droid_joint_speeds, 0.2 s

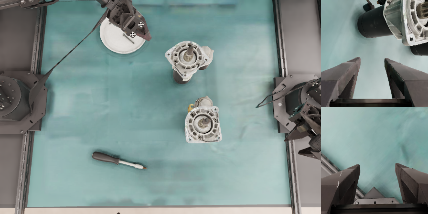R joints 46 -49 51 0 64 1, -139 -327 201, -29 30 -91, 71 70 1, 39. L joints 36 3 19 -50 50 29, 163 43 178, -24 -67 -70, -73 -35 58, 27. Camera -164 13 799, 19 -2 -98, 1 -100 2

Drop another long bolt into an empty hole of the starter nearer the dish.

[0.00, 0.00, 0.00, 0.00, 0.00, 0.00, 0.42, 0.09, 0.01, 0.06, 0.68, -0.08, -1.91, 0.62]
